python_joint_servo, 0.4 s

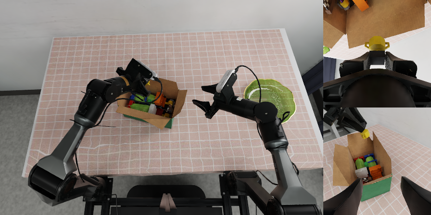R joints 0 65 -52 63 54 -82, 289 -137 280, 51 72 -46, 81 -58 -1, 58. L joints -26 87 -85 -13 47 23, 367 65 283, 55 -45 -70, 69 72 8, 25. Camera -6 1 915, 37 0 -93, -4 -100 -2
right.servo_j([-0.007, 1.136, -0.911, 1.108, 0.935, -1.423])
right.gripper.move(0.058)
left.servo_j([-0.453, 1.517, -1.477, -0.230, 0.818, 0.408])
left.gripper.move(0.025)

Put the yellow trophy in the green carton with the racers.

left.servo_j([-0.481, 1.579, -1.388, -0.247, 0.835, 0.435])
left.gripper.move(0.000)
